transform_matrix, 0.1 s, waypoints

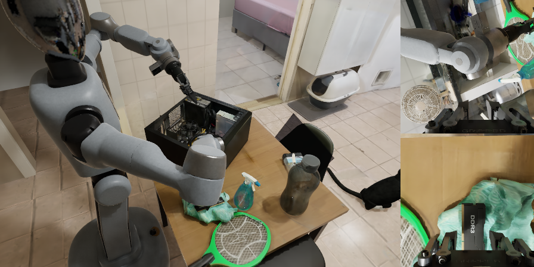R 334 -272 57, -8 -12 -99, -3 99 -12, 44. L 395 -42 424, 13 -93 -35, 29 38 -88, 25. Camera 73 -798 973, 31 68 -66, 91 -42 0
right matrix: -0.996 -0.025 -0.085 0.334 -0.015 0.992 -0.122 -0.272 0.087 -0.121 -0.989 0.057; gripper: 0.044
left matrix: -0.949 0.288 0.125 0.395 -0.008 0.376 -0.927 -0.042 -0.314 -0.881 -0.355 0.424; gripper: 0.025

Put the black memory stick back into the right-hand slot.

right matrix: -0.996 -0.025 -0.088 0.334 -0.014 0.992 -0.124 -0.272 0.091 -0.122 -0.988 0.057; gripper: 0.046
left matrix: -0.948 0.290 0.127 0.395 -0.010 0.375 -0.927 -0.042 -0.317 -0.880 -0.353 0.424; gripper: 0.026
